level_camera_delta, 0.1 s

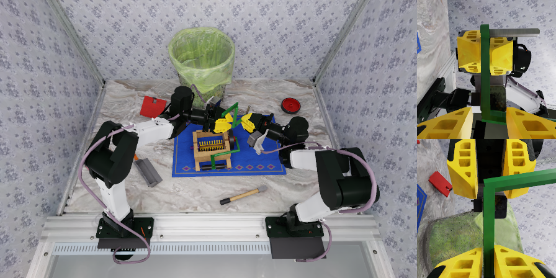R 127 640 451, -89 -3 45, 11 -98 16, 8. L 67 627 429, 98 8 -18, 11 -98 15, 26. Camera 853, -1 87 50, 100 1 0

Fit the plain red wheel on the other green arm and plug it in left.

R500500500500500500492 L516505500499500500499
